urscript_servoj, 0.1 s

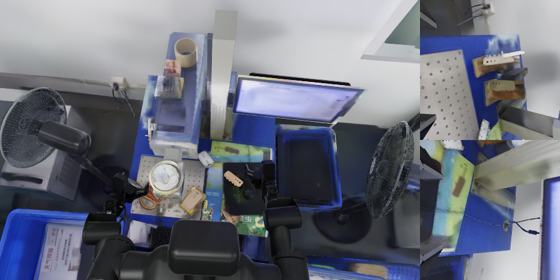R joints 14 -12 4 -125 -9 49 4, 441 -190 121, 80 21 -57, 24 -97 -1, 89. L joints 34 13 18 -128 5 33 -27, 341 310 107, 79 -23 -57, -27 -96 1, 107. Camera 50 -12 1362, 36 2 -93, 9 -100 1
servoj([0.2431, -0.2138, 0.0699, -2.1746, -0.1627, 0.8626, 0.0733]) # right
rq_move(43) # right
servoj([0.6011, 0.2185, 0.3174, -2.2285, 0.0921, 0.5792, -0.4719]) # left
rq_move(0) # left

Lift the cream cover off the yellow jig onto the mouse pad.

servoj([0.2768, -0.2746, 0.1333, -2.2007, -0.1901, 0.8360, 0.0575]) # right
rq_move(101) # right
servoj([0.6778, 0.2691, 0.2486, -2.2191, 0.1508, 0.4600, -0.3842]) # left
rq_move(18) # left
